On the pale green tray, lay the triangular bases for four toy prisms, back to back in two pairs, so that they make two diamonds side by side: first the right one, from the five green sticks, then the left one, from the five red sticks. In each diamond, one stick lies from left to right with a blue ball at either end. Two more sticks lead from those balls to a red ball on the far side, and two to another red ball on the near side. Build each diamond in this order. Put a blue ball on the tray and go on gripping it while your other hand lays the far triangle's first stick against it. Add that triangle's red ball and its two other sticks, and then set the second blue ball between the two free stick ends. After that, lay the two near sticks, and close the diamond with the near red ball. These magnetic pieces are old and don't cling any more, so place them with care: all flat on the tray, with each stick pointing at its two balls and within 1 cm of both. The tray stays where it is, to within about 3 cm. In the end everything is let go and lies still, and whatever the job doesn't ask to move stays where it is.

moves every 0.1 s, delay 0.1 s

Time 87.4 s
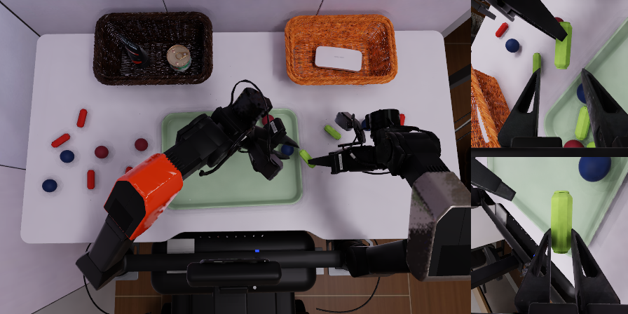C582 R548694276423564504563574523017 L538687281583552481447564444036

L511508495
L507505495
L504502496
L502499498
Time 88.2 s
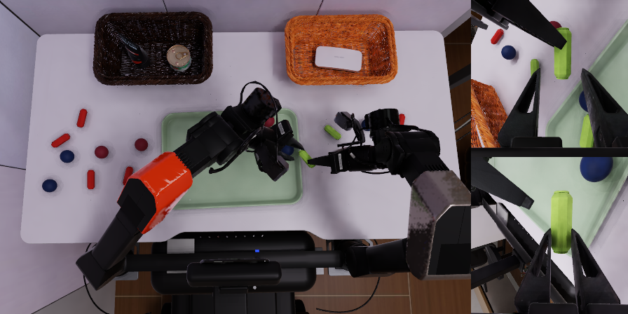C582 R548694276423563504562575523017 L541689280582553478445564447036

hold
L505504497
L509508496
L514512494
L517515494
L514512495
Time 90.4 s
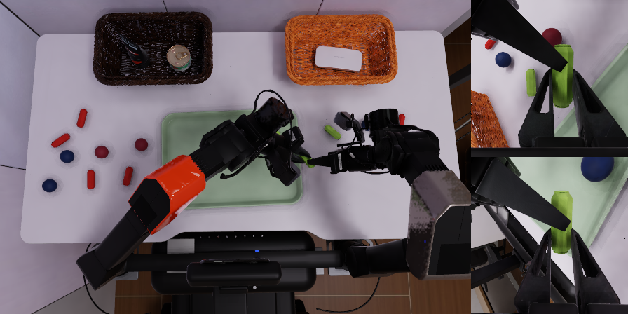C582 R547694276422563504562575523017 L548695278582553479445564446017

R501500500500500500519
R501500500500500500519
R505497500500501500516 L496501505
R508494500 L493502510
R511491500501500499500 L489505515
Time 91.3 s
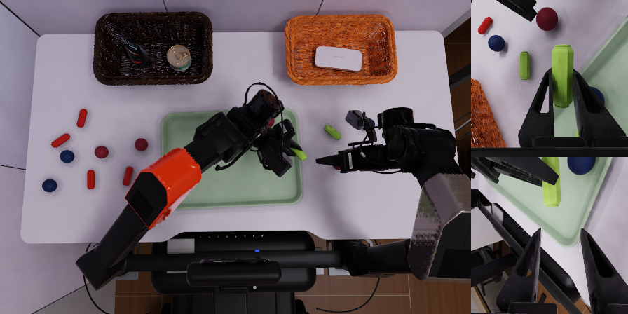C582 R554691277428569508569569521035 L543698283581555481446558440017

R538499507512524472500 L480495506484469514490
R549497509514532471500 L476495504481465515490
R554497511514538473500 L475497502479463516490
R558501509512543477500 L478503502481467515490
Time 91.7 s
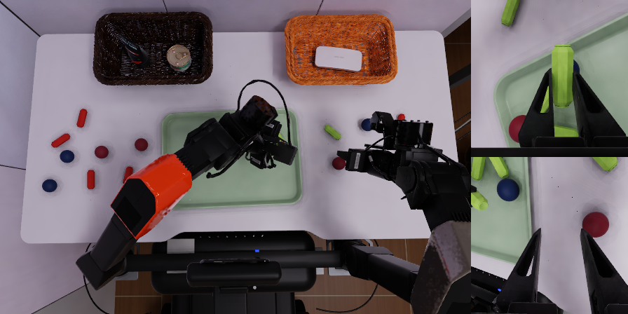C582 R571693282469586540593536496035 L534700286572569500473528408017

R560504509511544480500 L483506502484473513490
R559509505511545483500 L490511502489483509490
R559512502510546484500 L495517502493491507490
R555517495510546485500 L498520501496496505490
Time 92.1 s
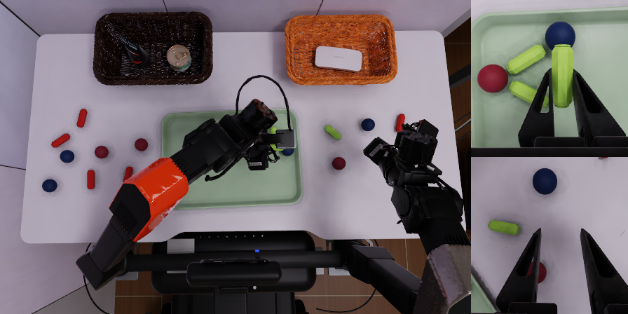C582 R597694286526579556578517440035 L528703287559581507502507400017

R552520493510544485500 L499517501497499504490
R540523488508536487500 L500508501
R532522486506530488500 L501503501
R520523488500519492500
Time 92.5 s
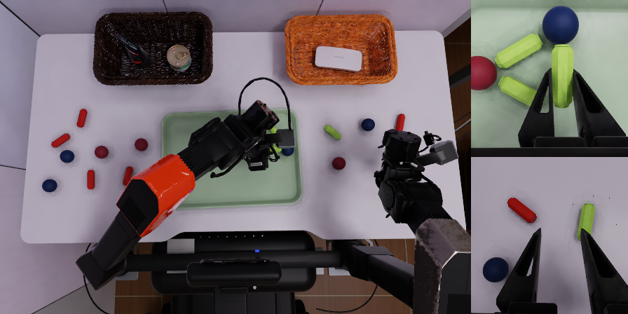C582 R616698284569561539534521408035 L527708286555584505504503400017

R511524492496511495500
R505520495494505497500
R501516497493501499500
R500509499496500500500
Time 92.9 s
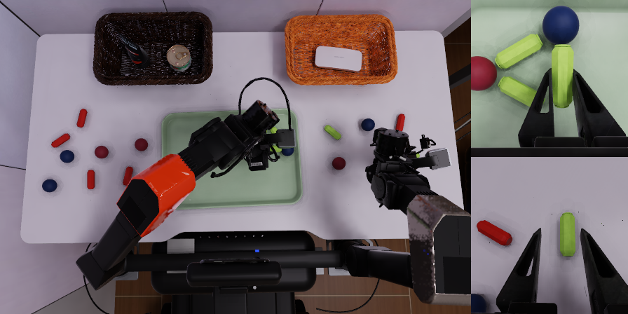C582 R621705281578557528522517404035 L527708286555584505504503400017

R500504499
R500502499
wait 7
L500505500
L500510500
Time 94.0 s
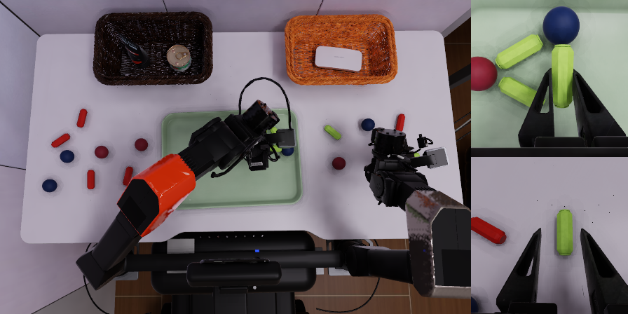C582 R621707281578557526522514403035 L527708287555583505504503400017

L499516500499500502490
L499519500498500503490
L499518500498500503490
L499515500498500503490
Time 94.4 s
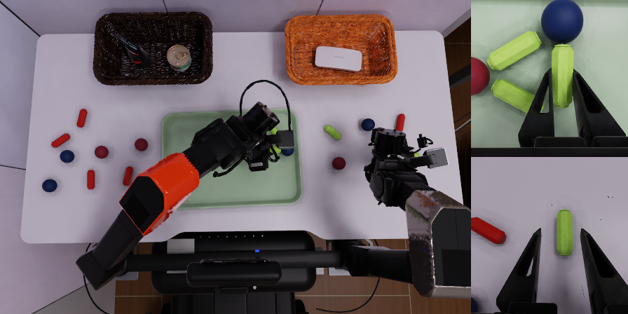C582 R621707281578557526522514403035 L527713286553585503504502400017

L500509500
L500506500
L499503500
hold
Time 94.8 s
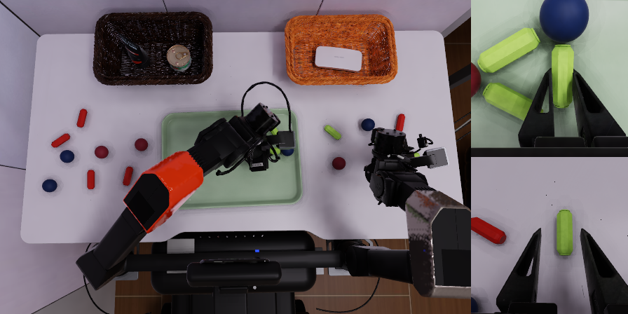C582 R621707281578557526522514403035 L527716286552585502504500400017

hold
hold
L499500500500500501538
L500500500500500501538
L500493500501500499531
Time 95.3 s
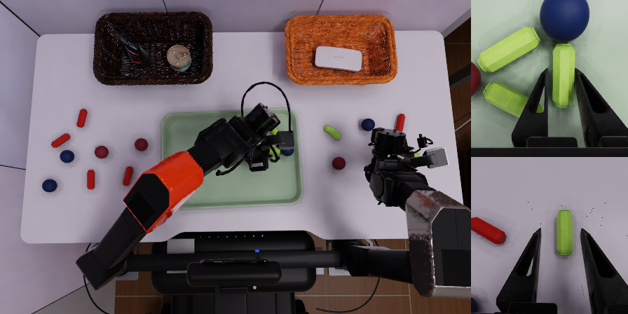C582 R621707281578557526522514403035 L527716286552586503504501400033

L500485500502500497511
L500471500503500495500
L502458501505500493500
L494458501505499494500
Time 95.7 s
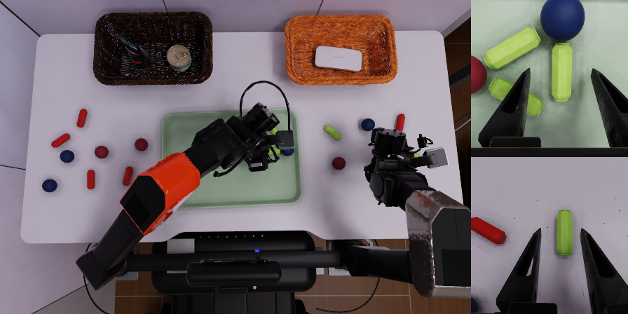C582 R621707281578557526522514403035 L527712287554584504504503400054

L486462500504497496500
L468474500502494499500
L454484502501491502500
L437488503500488504500
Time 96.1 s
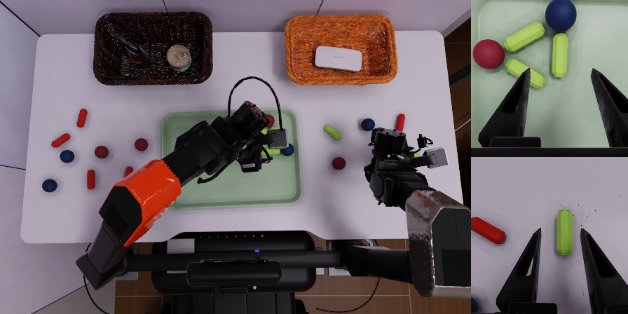C582 R621707281578557526522514403035 L520702286555583510509506401054

L430488502500487504500
L426487501500486504500
L426487501500486504500
L426489501500486504500
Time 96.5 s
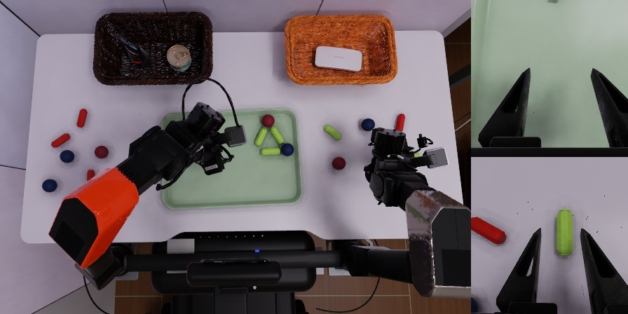C582 R621707281578557526522514403035 L494701286547587516525505403054

L425491501500486505500
L425493500499485505500
L426494501499485505500
L425496501500485505500
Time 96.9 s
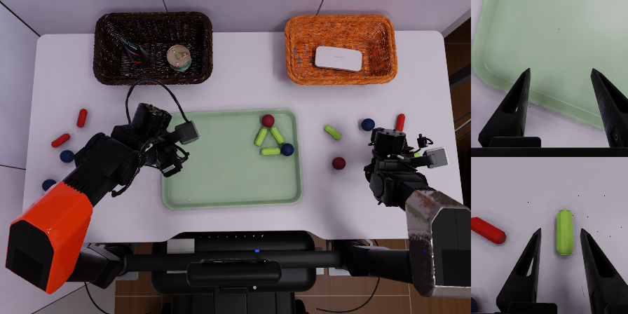C582 R621707281578557526522514403035 L466699286537590522542506409054

L425498500500485506500
L425500499499485506500
L426501500499485505500
L425502500499484505500
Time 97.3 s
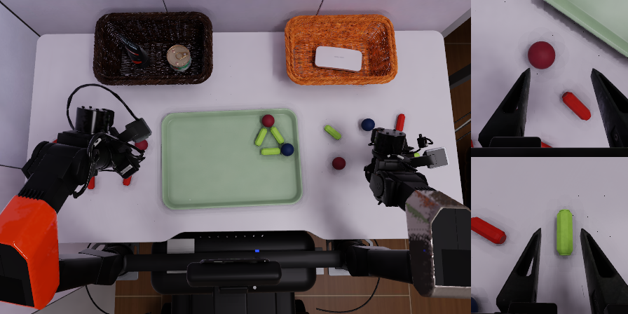C582 R621707281578557526522514403035 L437700286525593527556509418054

L425503499498484505500
L426505499498485506500
L426506499498485506500
L435507499498486504500
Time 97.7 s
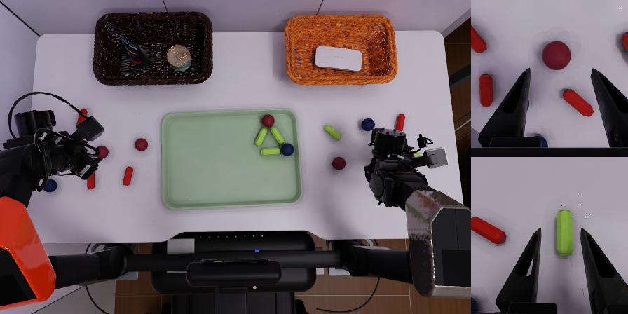C582 R621707281578557526522514403035 L409701285512595529570512429054

L444506499498488503500
L462509500497492502500
L475512500496494500500
L488513500496497499500
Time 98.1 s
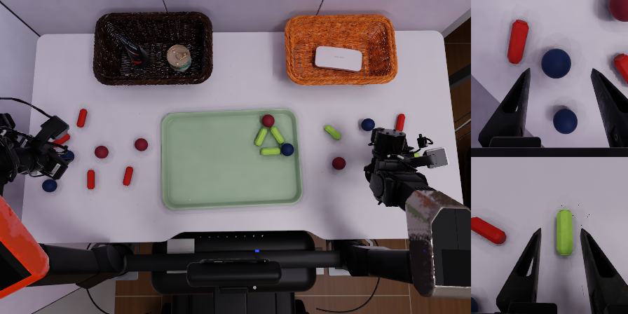C582 R621707281578557526522514403035 L390704285505596527578513439054

L494511501496499498500
L498506501
L498502501
hold
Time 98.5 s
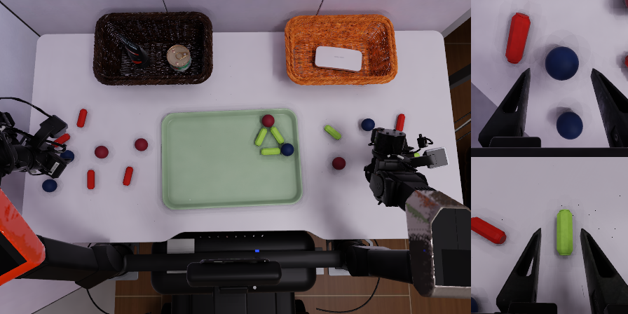C582 R621707281578557526522514403035 L388708285506597523579510440054

hold
hold
hold
hold
hold
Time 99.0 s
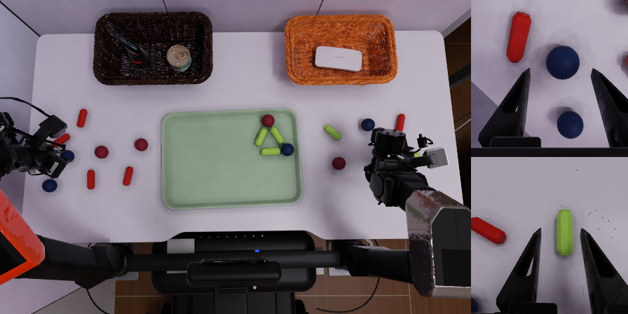C582 R621707281578557526522514403035 L388708285506597523579509440054

L501506500499500500500
L501512500497500499500
L502520500494500497500
L502524500493501496500
L502520501494501497500
L501513501496500498500
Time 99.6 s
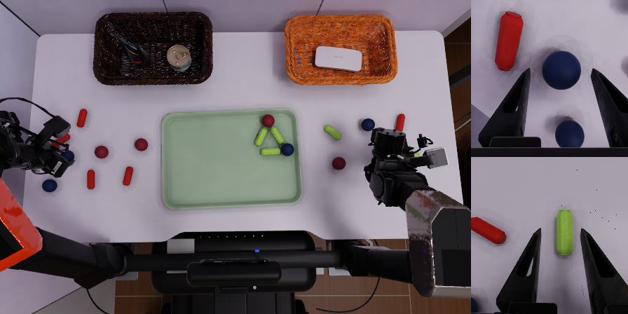C582 R621707281578557526522514403035 L388714284509598516579503439054

L501506501
L501502501
hold
hold
